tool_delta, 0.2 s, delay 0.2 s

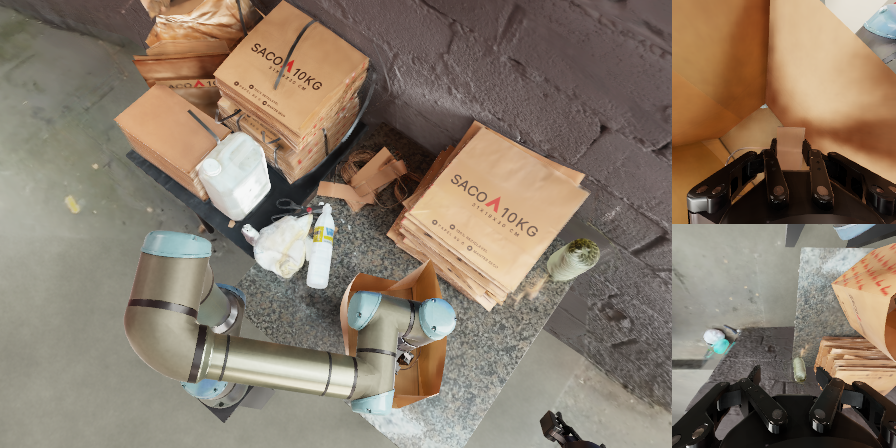R 451 1067 -12, 32 87 39, -78 0 63, 88. L 90 1302 172, -33 94 -6, -76 -23 61, 42. Camera 1499, 0 94 35, 100 0 0

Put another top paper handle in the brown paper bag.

L472477589498497500460
